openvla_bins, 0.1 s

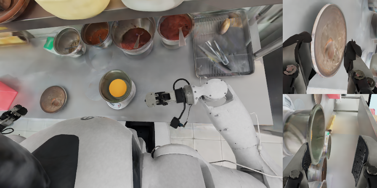R 30 32 495, -95 19 26, -29 -16 -95, 52. L -737 86 712, 44 -72 53, 31 -43 -85, 36. Camera 696, -15 -17 -97

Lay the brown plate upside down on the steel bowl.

128 128 128 128 129 127 110 127 127 127 130 128 127 72
